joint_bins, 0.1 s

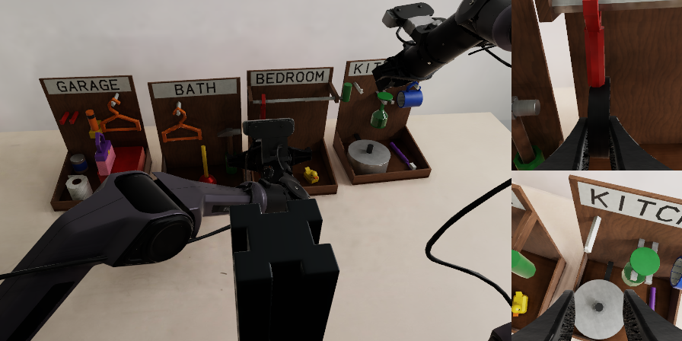R joints -17 111 -97 26 48 -42, 520 -316 227, 59 22 -77, 35 -94 0, 34. L joints -55 149 -110 -77 -58 55, 508 -70 108, 99 6 -16, 6 -100 -1, 13. Camera -132 -8 579, 76 -5 -65, -7 -100 0

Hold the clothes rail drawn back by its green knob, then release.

132 127 127 130 130 124 84 128 128 128 128 128 128 0
